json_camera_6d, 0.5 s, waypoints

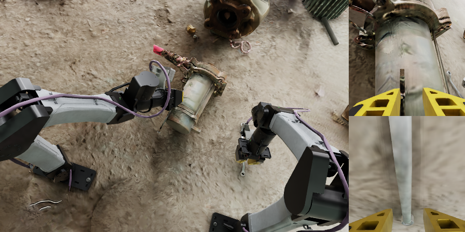R 260 165 744, -12 68 72, 99 15 3, 29. L 14 -78 712, 74 -21 64, 67 27 -69, 21. Camera 747, 9 -39 -91
{"right": {"position": [0.260, 0.165, 0.744], "rotation": [0.090, -0.717, 0.692, 0.988, 0.150, 0.027], "gripper": 0.029}, "left": {"position": [0.014, -0.078, 0.712], "rotation": [0.027, -0.938, -0.346, 0.673, 0.273, -0.688], "gripper": 0.021}}

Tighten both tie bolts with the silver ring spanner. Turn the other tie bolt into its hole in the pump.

{"right": {"position": [0.257, 0.173, 0.753], "rotation": [0.091, -0.719, 0.689, 0.988, 0.153, 0.030], "gripper": 0.030}, "left": {"position": [0.007, -0.066, 0.724], "rotation": [0.056, -0.935, -0.350, 0.684, 0.291, -0.669], "gripper": 0.022}}
